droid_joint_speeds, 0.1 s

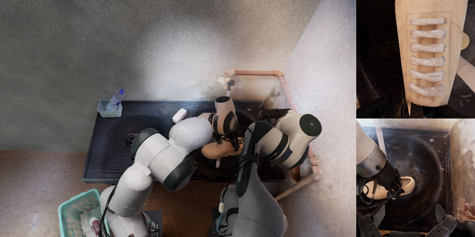R joints -35 -66 6 -159 18 112 -37, 296 -356 260, 38 0 -92, 0 -100 0, 89. L joints -56 25 7 -106 -37 126 -124, 350 -299 30, -31 -31 -90, 93 7 -35, 11. Camera -132 36 1102, 55 -2 -84, -5 -100 -1

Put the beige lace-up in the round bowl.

[0.01, 0.00, 0.00, 0.00, 0.01, -0.03, 0.02, 0.00, 0.02, 0.22, -0.05, 0.02, -0.04, 0.17, 0.12, 1.00]
